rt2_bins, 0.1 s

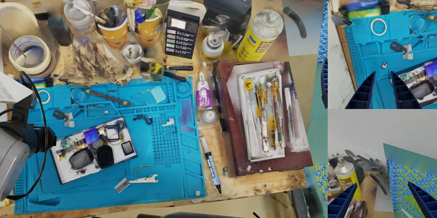R 439 -325 247, 94 25 -24, 26 -97 3, 102. L 255 339 50, 22 2 -97, 9 -100 0, 31. Camera 159 28 1027, 19 2 -98, 9 -100 0

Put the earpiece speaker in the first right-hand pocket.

0 128 128 128 128 128 128 0 129 128 122 128 128 128 179
